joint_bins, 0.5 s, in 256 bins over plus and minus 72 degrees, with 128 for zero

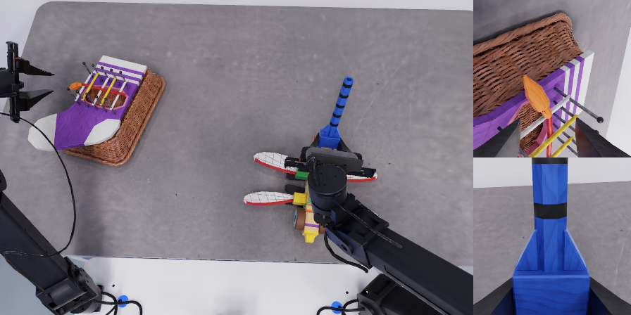R joints 39 63 26 17 45 15, 319 -198 160, 95 -12 -29, -12 -99 1, 40. L joints 30 122 107 -59 47 -41, 459 434 139, 52 -54 -66, 70 -18 70, 36. Camera -12 -14 824, 39 1 -92, 3 -100 0

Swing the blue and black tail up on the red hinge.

136 139 108 187 139 108 110 128 128 128 128 128 128 105
